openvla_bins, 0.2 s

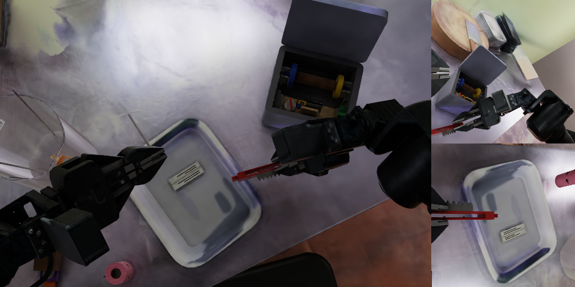R 118 33 909, -51 31 80, -27 -94 19, 12. L -83 17 674, 76 -45 47, 32 89 32, 2. Camera 1006, 0 -19 -98

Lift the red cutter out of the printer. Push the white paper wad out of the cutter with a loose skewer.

148 130 128 128 131 146 0 133 133 139 138 115 136 0
